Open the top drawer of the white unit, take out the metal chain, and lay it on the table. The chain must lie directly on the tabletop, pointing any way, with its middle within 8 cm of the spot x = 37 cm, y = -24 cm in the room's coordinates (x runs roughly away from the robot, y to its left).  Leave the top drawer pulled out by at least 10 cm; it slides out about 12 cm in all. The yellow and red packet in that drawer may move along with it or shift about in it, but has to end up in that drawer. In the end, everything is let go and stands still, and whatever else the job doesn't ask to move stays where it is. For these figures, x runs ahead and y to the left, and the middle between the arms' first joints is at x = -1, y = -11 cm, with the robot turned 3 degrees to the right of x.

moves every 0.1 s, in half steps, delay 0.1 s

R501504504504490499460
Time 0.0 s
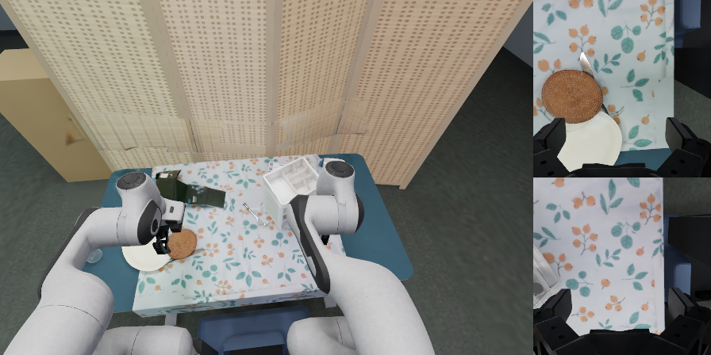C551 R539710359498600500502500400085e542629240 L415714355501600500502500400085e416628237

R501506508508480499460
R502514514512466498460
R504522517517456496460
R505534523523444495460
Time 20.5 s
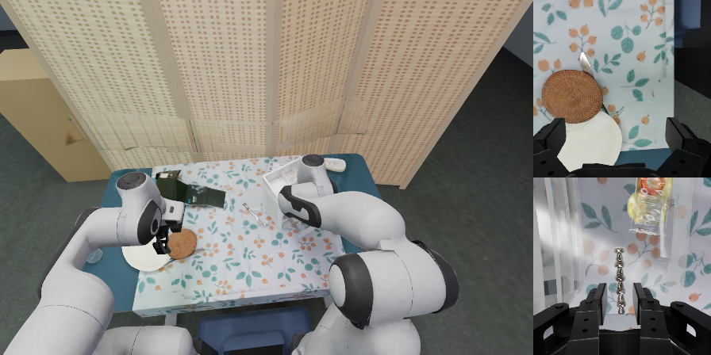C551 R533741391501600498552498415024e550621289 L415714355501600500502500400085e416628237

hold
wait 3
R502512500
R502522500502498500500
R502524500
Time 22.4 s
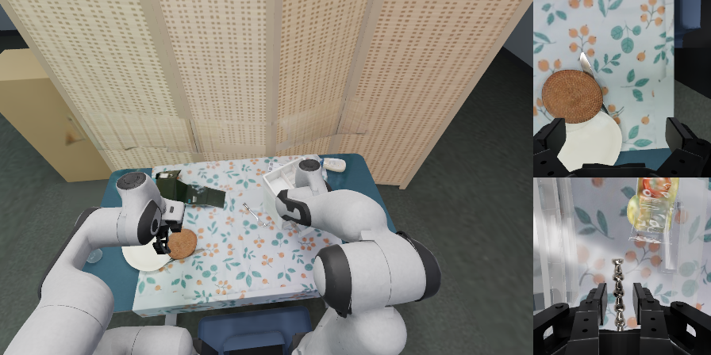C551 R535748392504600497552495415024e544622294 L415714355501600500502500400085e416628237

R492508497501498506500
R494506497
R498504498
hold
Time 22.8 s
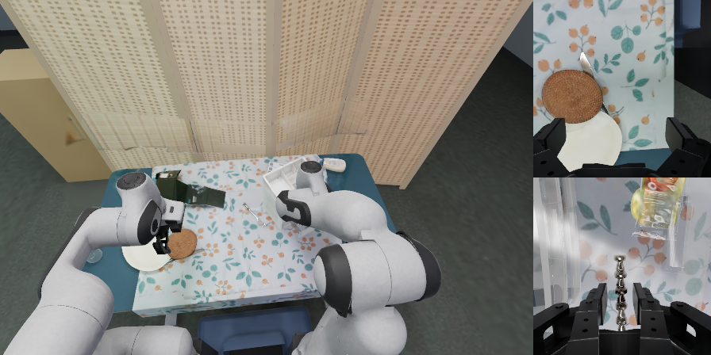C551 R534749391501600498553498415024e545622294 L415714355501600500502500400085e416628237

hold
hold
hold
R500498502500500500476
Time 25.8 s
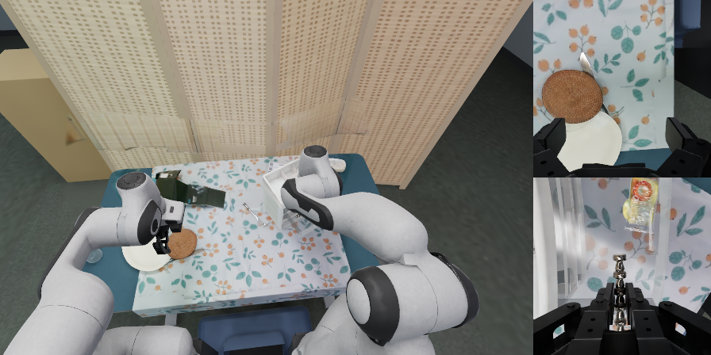C551 R533729390501600498553497415011e557622283 L415714355501600500502500400085e416628237

R384486429
R367498415
R362508408503500504490
R374544412
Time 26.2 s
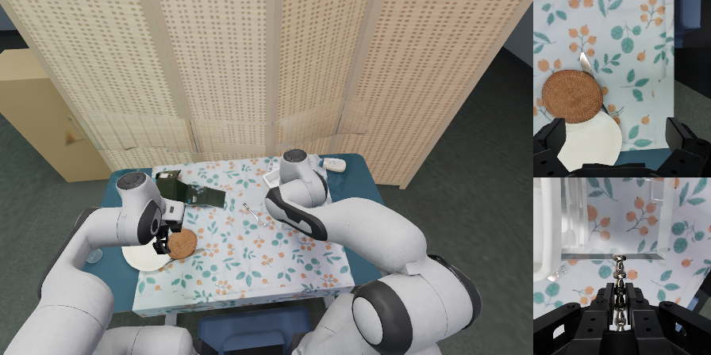C551 R514727380503600498553497415011e558622280 L415714355501600500502500400085e416628237

R387576420
R418616444503500506490
R442646461
R470666480e394492572
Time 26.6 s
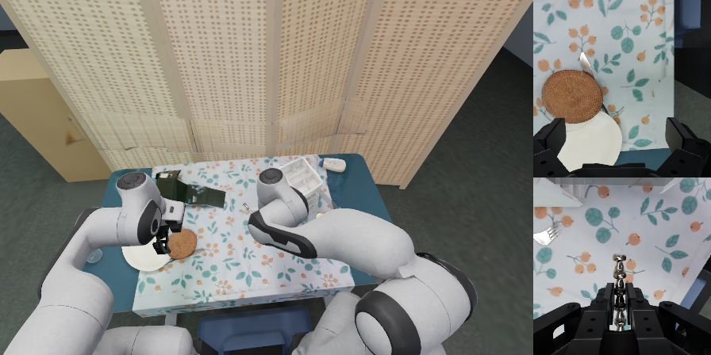C551 R500736371502600500554499416011e556622280 L415714355501600500502500400085e416628237

R485676494
R496680503
R501682510
R508660517
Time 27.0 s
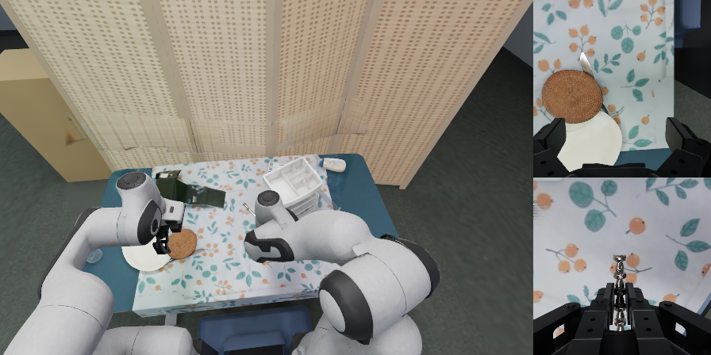C551 R496762367498600498553500415011e539622291 L415714355501600500502500400085e416628237

R515638522505500495490
R515604524505498495490
R511578528504498497490
R508552529
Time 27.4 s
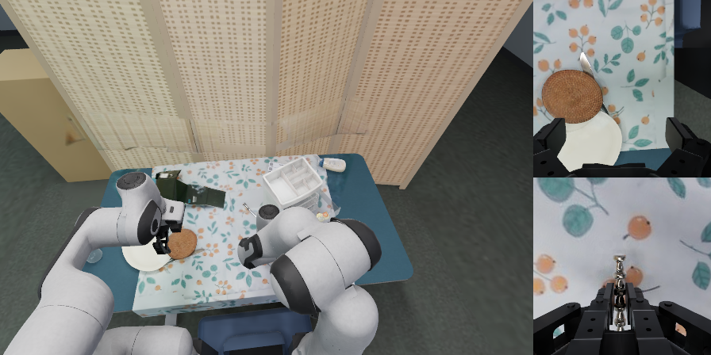C551 R498777366499600498552498415011e523625300 L415714355501600500502500400085e416628237

R508536529
R509524525
R507516523
R508512519
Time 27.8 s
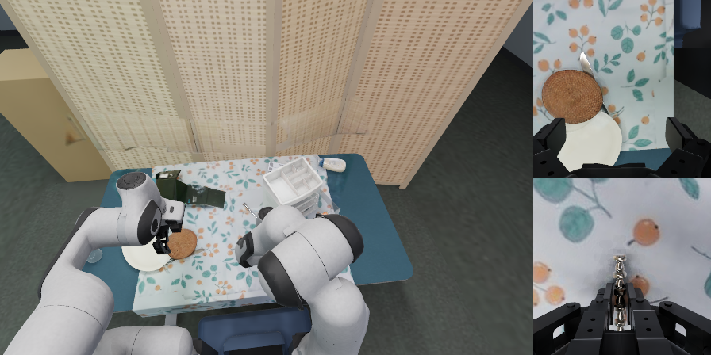C551 R498782367500600497553498415011e518628304 L415714355501600500502500400085e416628237

R506510519
R506510519
R508510517
R508510515
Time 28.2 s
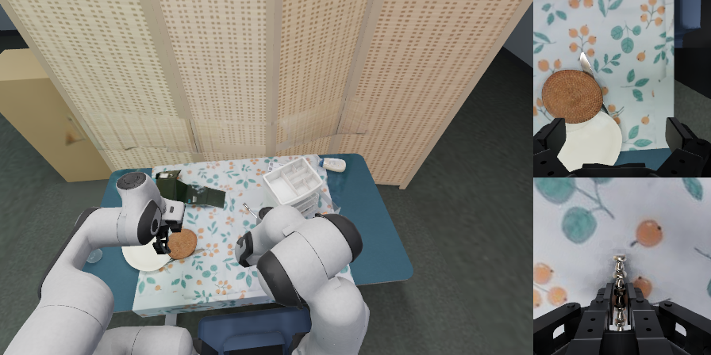C551 R498782368499600499553499415011e517629305 L415714355501600500502500400085e416628237

R507508511
R501504506
hold
hold
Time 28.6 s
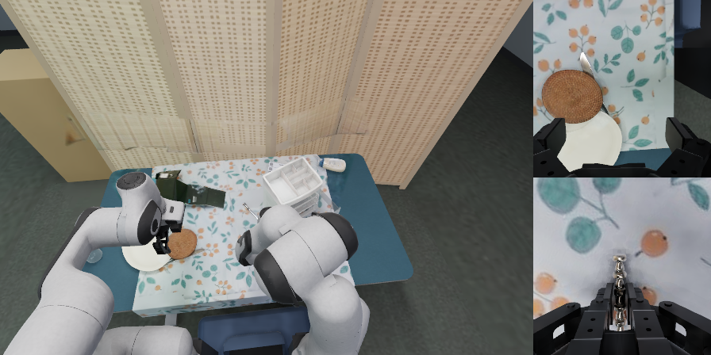C551 R499783370500600500553500415011e516629306 L415714355501600500502500400085e416628237

hold
hold
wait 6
R500496498500500500520
R500496498500500500520
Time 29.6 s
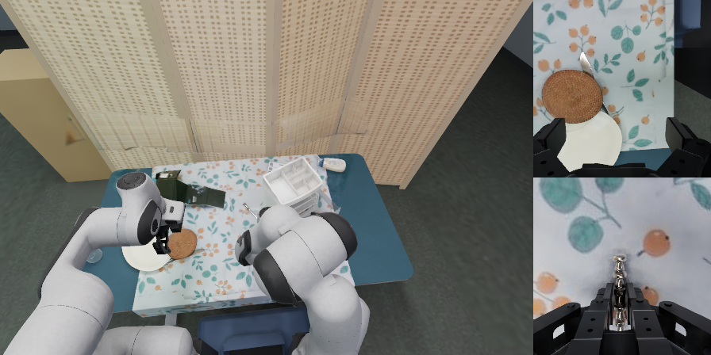C551 R499783370500600500553500415011e515629306 L415714355501600500502500400085e416628237

R500490498500500500519
R500484496500500500511
R500458496
R503434494
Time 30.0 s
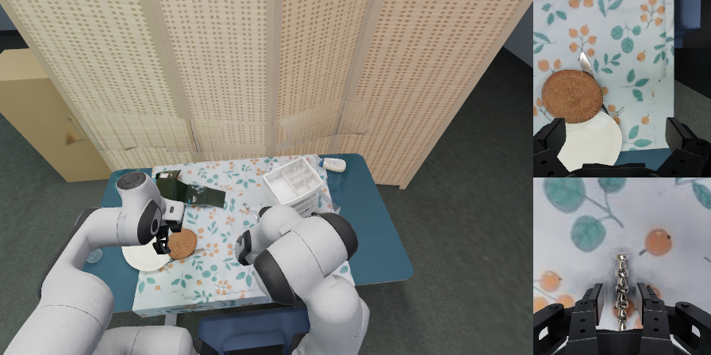C551 R498782371500600500553501415030e517629305 L415714355501600500502500400085e416628237

R503414488
R504402484
R505412478
R505428476
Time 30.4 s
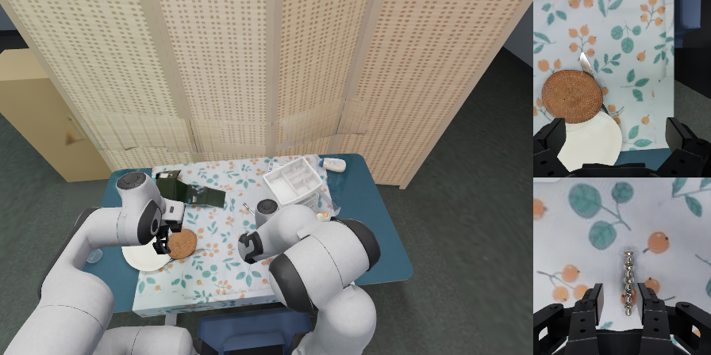C551 R498770373501600501554501416031e526624299 L415714355501600500502500400085e416628237

R507456477
R509478479
R510494481
R512502483
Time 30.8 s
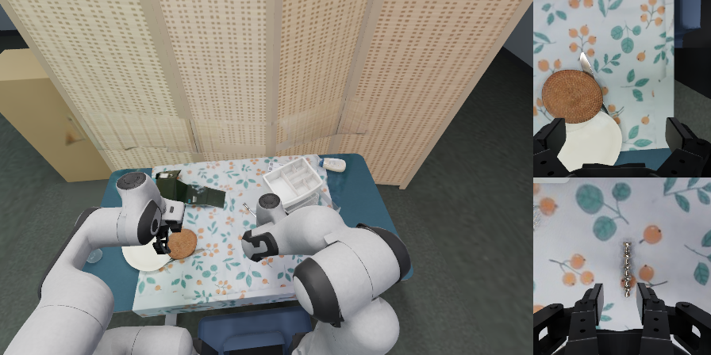C551 R497764372498600501553502415031e534622295 L415714355501600500502500400085e416628237

R512504487
R511502489
R509500491
R505498495
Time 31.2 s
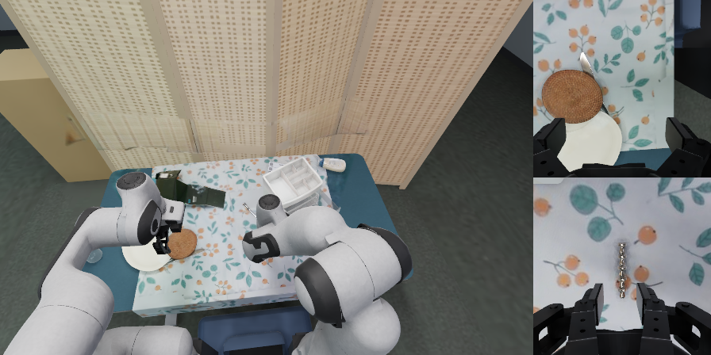C551 R498765370500600500553500415031e535622295 L415714355501600500502500400085e416628237

R502498496
hold
hold
hold
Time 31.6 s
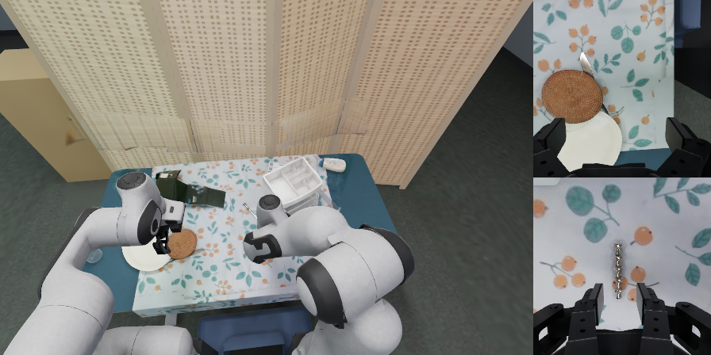C551 R499764370500600500553500415031e536622294 L415714355501600500502500400085e416628237

hold
hold
hold
hold
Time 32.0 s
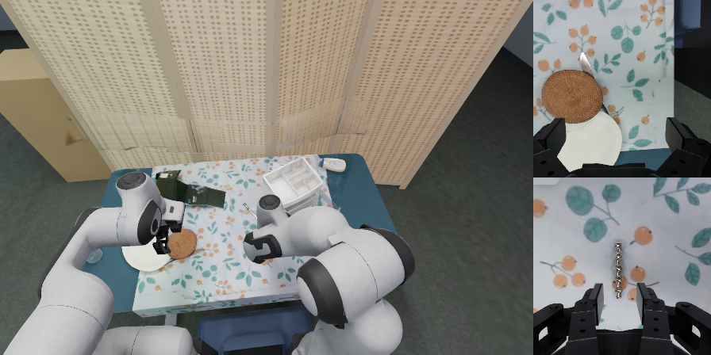C551 R499764370500600500553500415031e536622294 L415714355501600500502500400085e416628237

hold
hold
hold
hold
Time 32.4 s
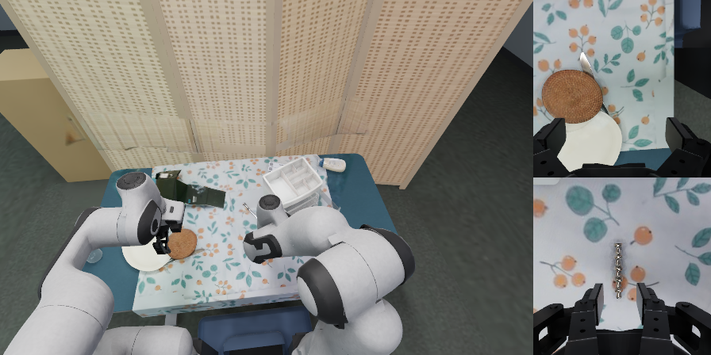C551 R499764370500600500553500415031e536622294 L415714355501600500502500400085e416628237

hold
hold
hold
hold
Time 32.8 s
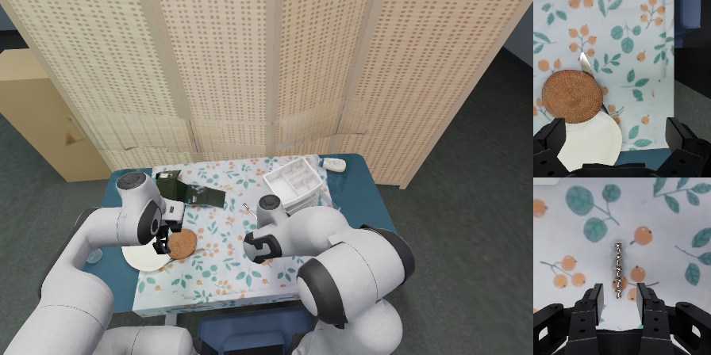C551 R499764370500600500553500415031e536622294 L415714355501600500502500400085e416628237

done
